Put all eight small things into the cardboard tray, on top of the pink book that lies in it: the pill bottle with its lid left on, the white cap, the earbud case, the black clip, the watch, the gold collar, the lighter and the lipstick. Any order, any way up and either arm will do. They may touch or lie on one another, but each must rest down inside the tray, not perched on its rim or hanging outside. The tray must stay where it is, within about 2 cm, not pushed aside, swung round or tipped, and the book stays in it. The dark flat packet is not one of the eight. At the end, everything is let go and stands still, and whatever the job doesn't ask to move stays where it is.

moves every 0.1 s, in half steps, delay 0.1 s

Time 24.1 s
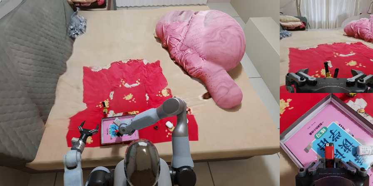C556 R455821370473594521562500579022e549696360 L411779380520528594598501479103e410789225

R487536494e513582525
R496522499498504501515
R494506498498502499515
R496498501500500500513e515528507
R498498501500500500505e515528507
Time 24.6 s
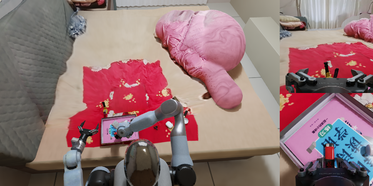C556 R453827368473594521562500578033e548707364 L411779380520528594598501479103e410789225

hold
R496498499
hold
hold
hold
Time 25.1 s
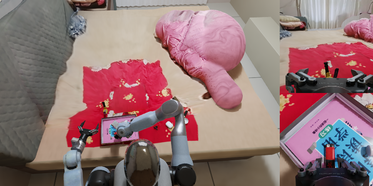C556 R452827368473594521562500578036e550710364 L411779380520528594598501479103e410789225

hold
hold
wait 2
R500476500
R500452500
R541440508498498499500e562478494
